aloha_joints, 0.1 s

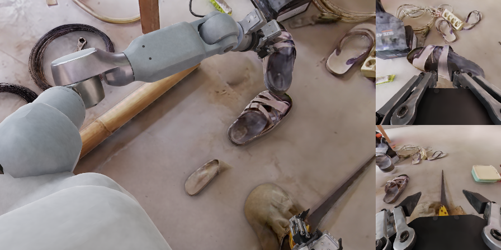R joints -88 68 14 114 20 -27 16, 419 -169 220, 80 11 -59, 13 -99 0, 101. L joints 38 -56 -2 -66 -35 34 8, 670 298 186, 67 -18 -72, -25 -97 1, 21. Camera 118 12 1202, 18 23 -96, 80 -60 0
[0.658, -0.971, -0.035, -1.144, -0.615, 0.588, 0.146, 0.21, -1.534, 1.191, 0.245, 1.987, 0.352, -0.465, 0.277, 1.00]

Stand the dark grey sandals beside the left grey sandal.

[0.658, -0.921, 0.071, -1.222, -0.605, 0.559, 0.240, 0.00, -1.476, 1.260, 0.136, 1.954, 0.320, -0.509, 0.355, 1.00]
